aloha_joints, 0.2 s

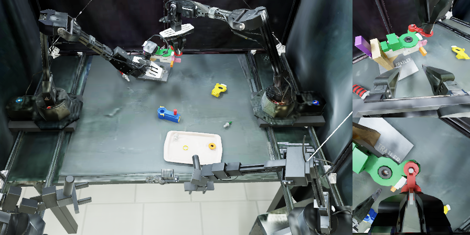R joints -33 30 -25 3 87 30, 252 -53 155, -7 -3 -100, 46 -89 -1, 6. L joints 9 14 34 98 37 -128, 198 41 99, 69 -50 -53, -58 -81 0, 59. Camera -883 -16 1017, 65 -2 -76, -2 -100 0
[0.160, 0.251, 0.587, 1.714, 0.653, -2.237, 0.98, -0.583, 0.518, -0.429, 0.048, 1.524, 0.525, 0.10]

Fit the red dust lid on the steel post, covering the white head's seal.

[0.160, 0.251, 0.587, 1.714, 0.653, -2.237, 1.00, -0.577, 0.530, -0.447, 0.063, 1.527, 0.670, 0.00]
